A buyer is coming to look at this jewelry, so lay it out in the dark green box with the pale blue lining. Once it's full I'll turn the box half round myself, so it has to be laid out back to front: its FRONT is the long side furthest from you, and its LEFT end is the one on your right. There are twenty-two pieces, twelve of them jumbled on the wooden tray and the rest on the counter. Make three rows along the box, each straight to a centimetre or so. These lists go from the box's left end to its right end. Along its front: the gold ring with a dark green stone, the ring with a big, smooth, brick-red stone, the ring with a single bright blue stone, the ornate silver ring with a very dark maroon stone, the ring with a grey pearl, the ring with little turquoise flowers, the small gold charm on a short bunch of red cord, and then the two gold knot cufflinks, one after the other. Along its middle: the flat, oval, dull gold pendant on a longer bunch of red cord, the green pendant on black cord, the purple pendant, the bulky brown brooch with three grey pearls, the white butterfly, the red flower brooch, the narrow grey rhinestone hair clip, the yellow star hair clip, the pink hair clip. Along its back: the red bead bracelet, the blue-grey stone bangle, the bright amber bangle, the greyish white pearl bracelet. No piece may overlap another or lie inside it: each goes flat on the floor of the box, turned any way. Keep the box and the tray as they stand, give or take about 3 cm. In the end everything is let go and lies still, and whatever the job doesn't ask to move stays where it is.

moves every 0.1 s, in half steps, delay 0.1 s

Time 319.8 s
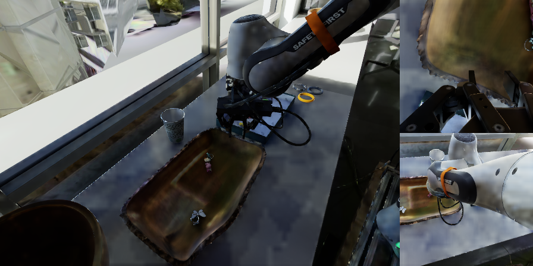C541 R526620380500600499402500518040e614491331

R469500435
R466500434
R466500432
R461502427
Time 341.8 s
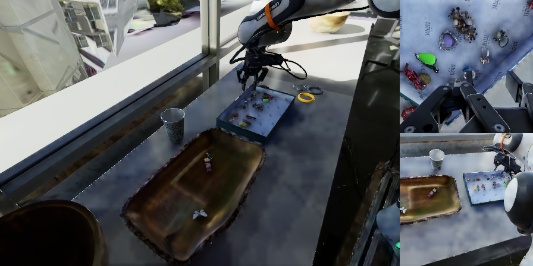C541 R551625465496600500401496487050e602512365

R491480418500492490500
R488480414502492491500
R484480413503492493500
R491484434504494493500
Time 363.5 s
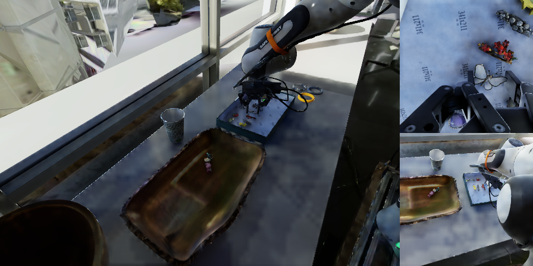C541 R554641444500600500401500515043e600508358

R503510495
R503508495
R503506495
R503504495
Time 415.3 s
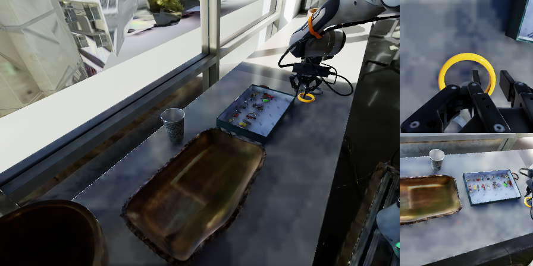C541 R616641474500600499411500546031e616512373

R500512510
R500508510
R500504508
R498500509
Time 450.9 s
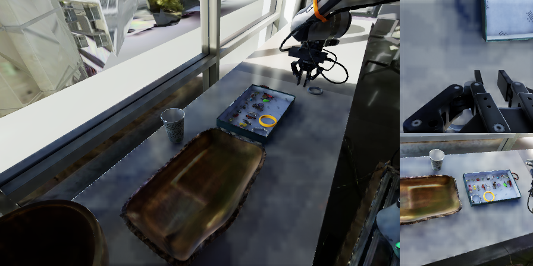C541 R614625473501600500424501565026e615506366

R554514564
R557514569
R547514561
R542516556
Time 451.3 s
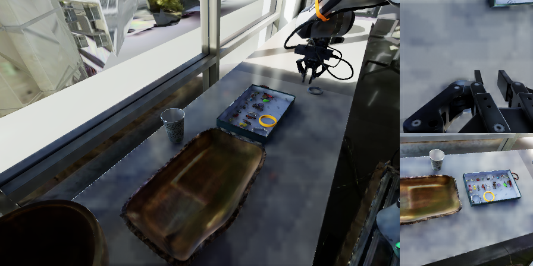C541 R623626480501600500424501565026e616510371

R534516550
R527516547
R517514537
R513514532
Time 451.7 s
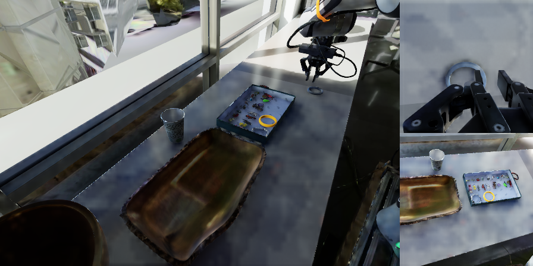C541 R630627487502600499424502565026e617515376

R511514528501496504500
R510512526501496504500
R510512524501496506500
R512512524501496506500
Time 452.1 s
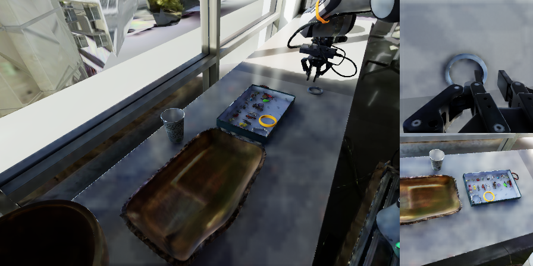C541 R632628489503600499424502565026e618517379

R512512524501496506500
R512512524501496506500
R506510519501496506500
R502508516501496506500
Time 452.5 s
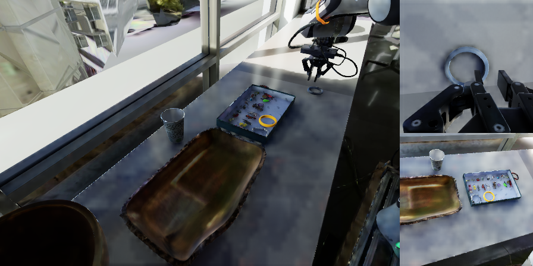C541 R634629491503600499424502565026e618519380

R499506513501498506500
R496504511501498506500
R498504509501498506500
R498504509501498506500
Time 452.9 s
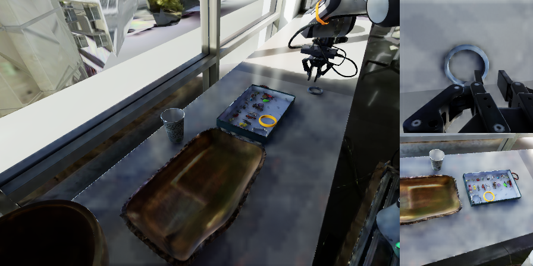C541 R634630492502600500424502565026e619520381

R499504506501498506500
R501502504
hold
hold
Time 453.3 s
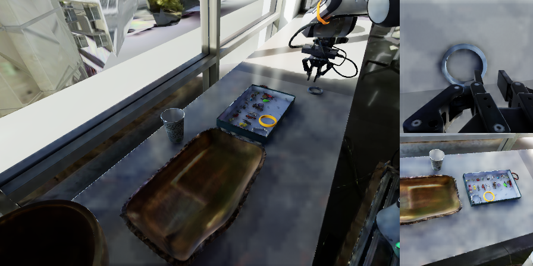C541 R634630492500600500424500565026e620520382

hold
hold
hold
hold
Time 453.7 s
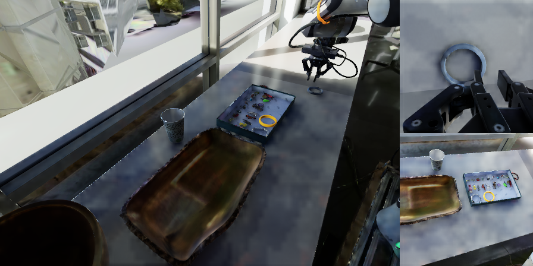C541 R634630492500600500423500564026e620521382

hold
R500518502
R502536501
R502536501
R503542505
R504540509503502497500
R505536511
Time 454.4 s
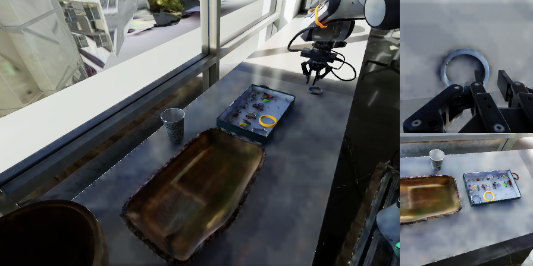C541 R634636491500600498424501565026e619522383

R505532511
R503526512
R503522512
R503518512
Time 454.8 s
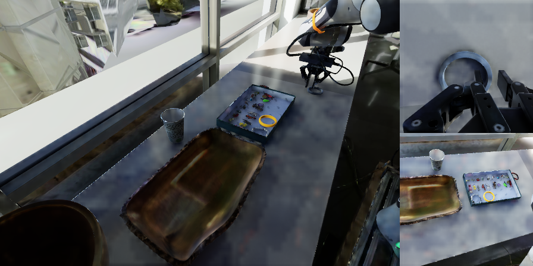C541 R634640491500600498424501565026e619524384

R503516512
R503514512
R504512509
R504512507
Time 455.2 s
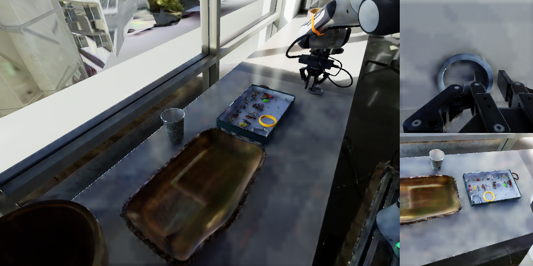C541 R634642491500600498424501565026e619525385

R504508507
R504506507
R502504508
R502504508
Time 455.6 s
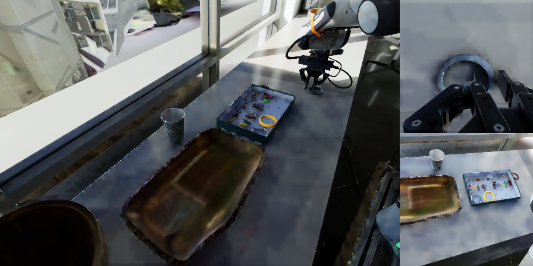C541 R634643492500600498424501565026e618526385

R501504504
R502502501
hold
hold
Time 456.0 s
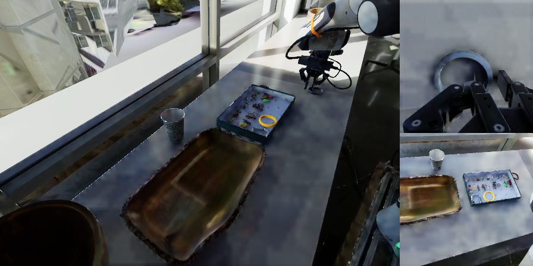C541 R634643493501600500424500565026e619526385

R499500496
R499500496
R499500496
R499500496
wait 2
R499498496499500502474
R499498496499500502474
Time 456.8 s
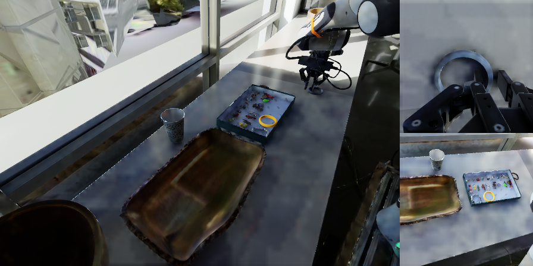C541 R634643493501600500424500565024e619526385

R501498496498500500477
R501500496498500500488
R501500496498500500491
R501500496498500500491
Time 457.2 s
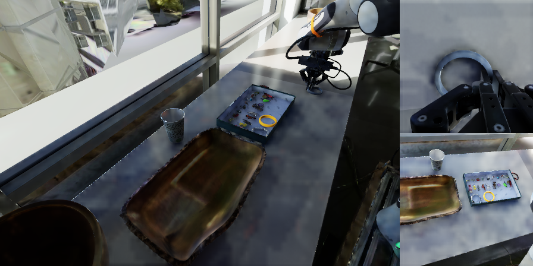C541 R634643493500600500424500565009e619526385

R501500496498500500491
R501500496
R501500496
R501500496
R499500496
R499498496
R499498496
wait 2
R498474499
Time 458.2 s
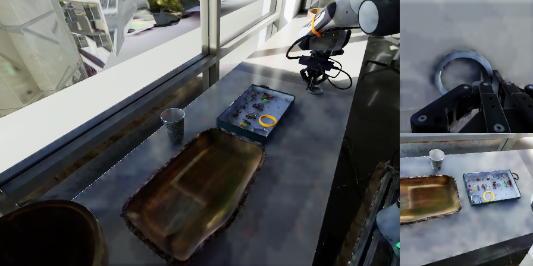C541 R634643492500600500424500565009e619525385

R498450499
R491430496
R486414491
R473420480
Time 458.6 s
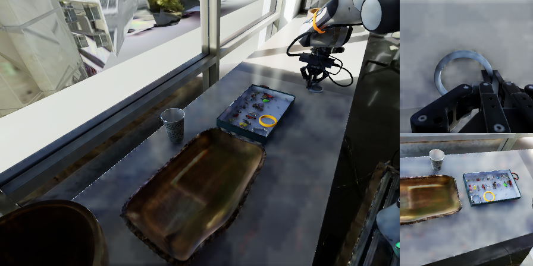C541 R633639492498600499424499565009e619523384

R461432466503500493491
R451450456503502493491
R446462451502504491491
R446470451502504491491
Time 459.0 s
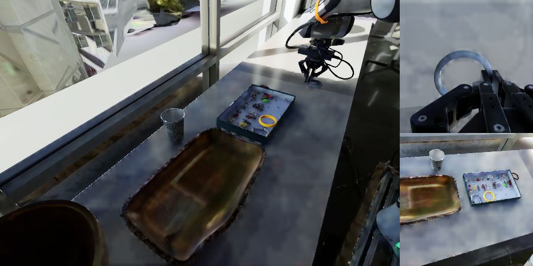C541 R624630487497600498423499564009e618516378

R448472454504504491491
R449476456504504493491
R452476460506504492491
R447478459508506492491
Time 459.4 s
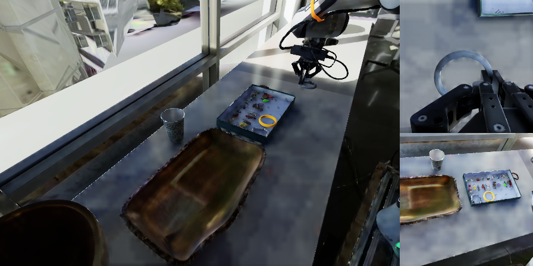C541 R615628479497600496423500564009e615512373

R443480456508506492491
R436482453509506494491
R451482466509504494491
R453484466509504494491
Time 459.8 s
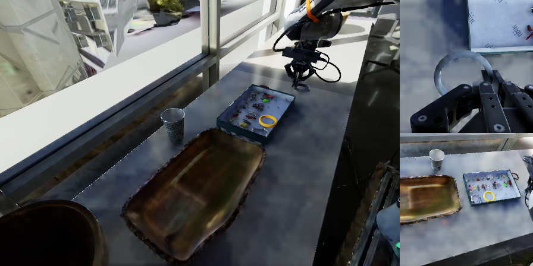C541 R604627471498600496423501564009e613507367

R451486466511504493491
R444488462511506493491
R452488470511506493491
R448490469509506496491
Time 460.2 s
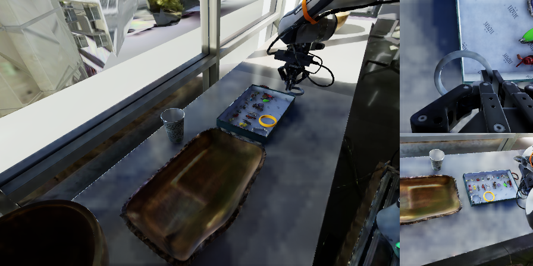C541 R595626464498600496423501564009e612504362

R446494469509504496491
R443496468509504496491
R451496474509504496491
R454496478509506496491
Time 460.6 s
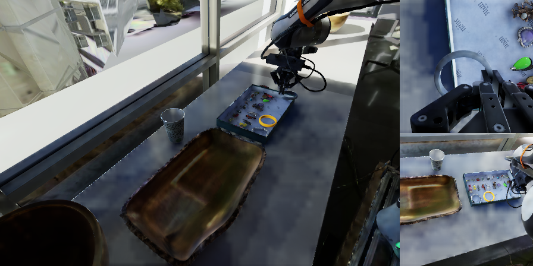C541 R586627457499600495423502563009e610503358

R460496485512506497491
R465496490512506497491
R477494499510504498491
R482496502510504498491
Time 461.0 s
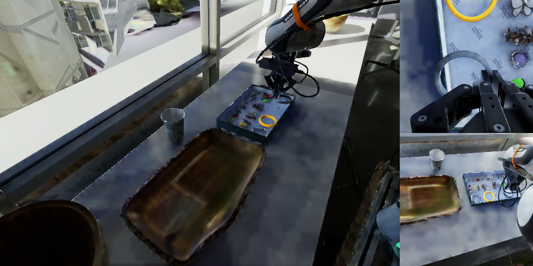C541 R578628451499600496423502564009e609502356

R485498506510504498491
R485500507510506498491
R485500507510504498491
R483498508510504498491
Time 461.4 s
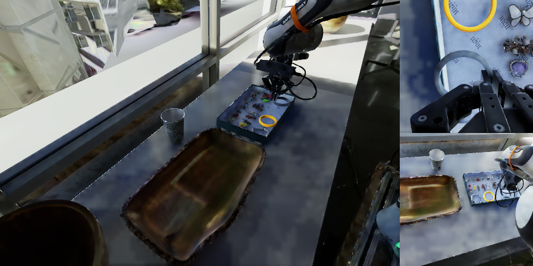C541 R576629449499600495423502564009e608501355

R484500510510504498491
R484500510510506498491
R489498513510506498491
R493496516512506497491
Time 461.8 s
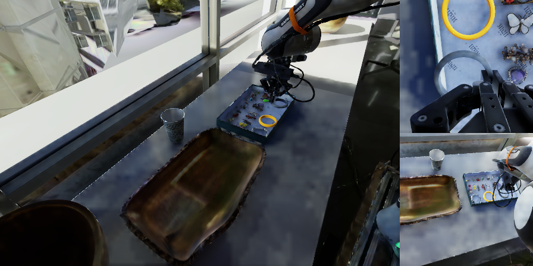C541 R574630448499600495423502564009e608501355

R496494519512504497491
R498494519510504498491
R498492519510504498491
R499492521510504498491
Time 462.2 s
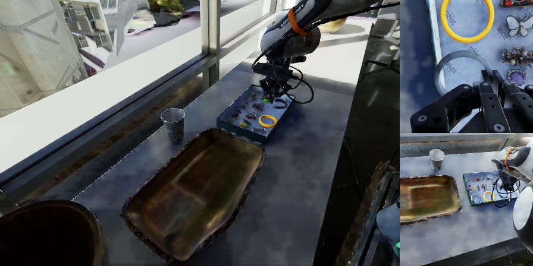C541 R574631447499600496423502564009e608501355

R500492516508504498491
R500494510506502499491
R503496505
R505498503
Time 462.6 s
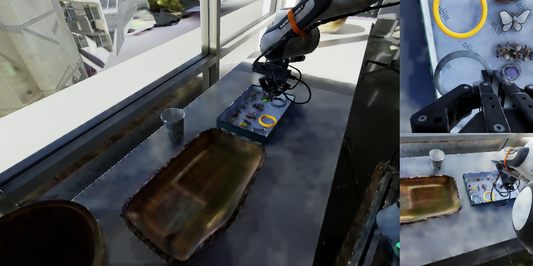C541 R573630450500600500424500565009e607501354

hold
hold
hold
hold
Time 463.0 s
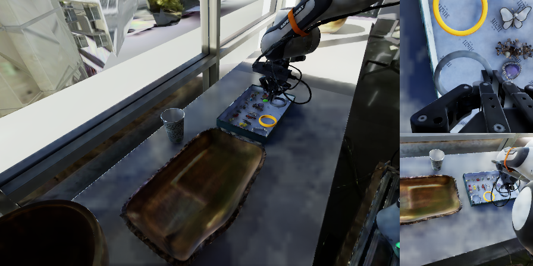C541 R574630450500600500424500565009e607501354

hold
R498518500
R498536500
R498536500
R495544503
R491546506
R490546509
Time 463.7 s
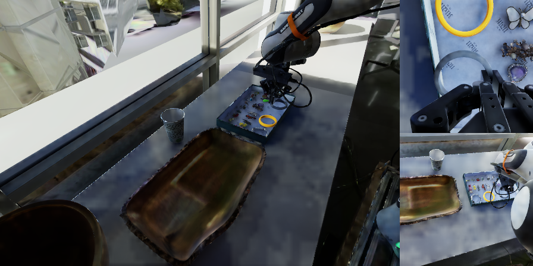C541 R575633449501600501424500565009e606502355

R488544509
R488540509
R490538509
R490534509
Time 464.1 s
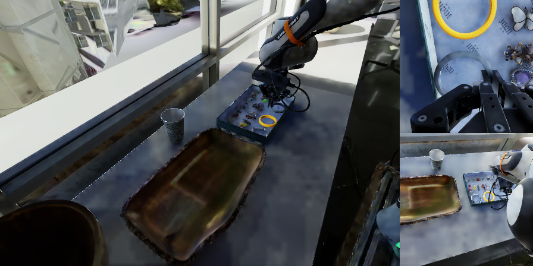C541 R575637449502600501424501565009e604504356

R490530509
R490528510
R490526509
R491524506
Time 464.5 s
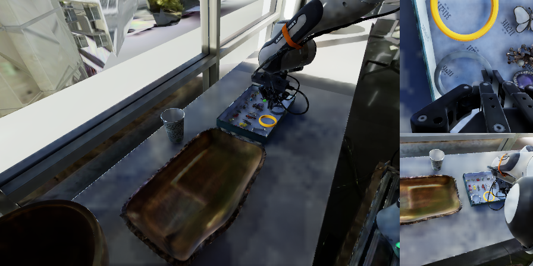C541 R575639449502600501424501565009e603505357

R491522506
R492520508
R492518508
R492518508
